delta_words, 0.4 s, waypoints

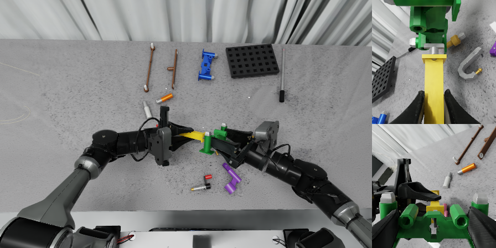R 95 592 199, -80 23 55, 55 64 54, 66. L 10 639 224, 93 29 22, -2 64 -77, 18. Camera 740, 0 93 37, 100 0 0

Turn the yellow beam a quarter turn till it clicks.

R right 0 close 42 L right 5 up 4 near 2 cw 1 close 18
